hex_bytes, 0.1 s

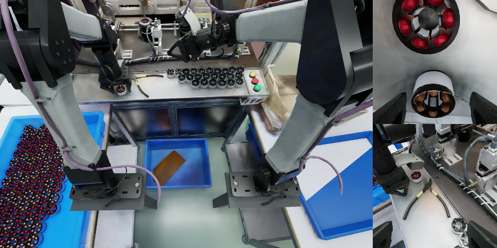R -30 369 488, -82 49 29, 42 17 89, 68. L -254 530 441, 0 100 -3, 99 1 17, 58. Camera 688, 1 88 48, 100 -1 0

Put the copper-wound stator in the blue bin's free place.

8008008008008008004238068007FE800800800595
